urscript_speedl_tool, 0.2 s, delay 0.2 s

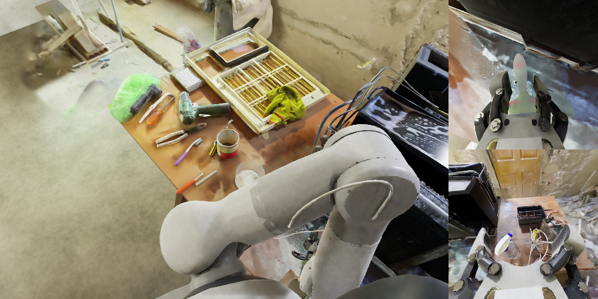R 601 464 -227, 78 27 57, 59 1 -81, 126. L 281 836 244, 28 76 58, 90 0 -43, 46. Camera 865, 0 83 56, 100 0 0

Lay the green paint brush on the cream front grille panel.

speedl(in_tool([0.000, 0.000, 0.000, 0.00, 0.00, 0.00]), a=5) # right
rq_move(0) # right
speedl(in_tool([-0.010, 0.001, 0.010, 0.00, 0.00, 0.00]), a=5) # left
rq_move(171) # left
